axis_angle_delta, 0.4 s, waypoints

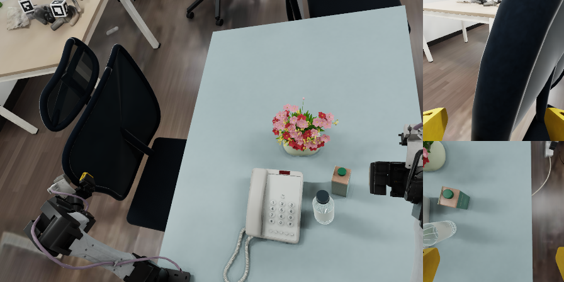R 269 -345 318, 47 2 -88, 1 -100 -2, 94. L 282 724 107, 83 52 -18, 53 -85 1, 78. Camera 3 -203 974, 43 37 -82, 18 -93 -33

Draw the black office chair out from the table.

right rotation: -0.24 -0.96 0.16 0.1
left position: 0.0 0.1 -0.1; rotation: -0.60 0.42 0.68 0.4; gripper: 7.4
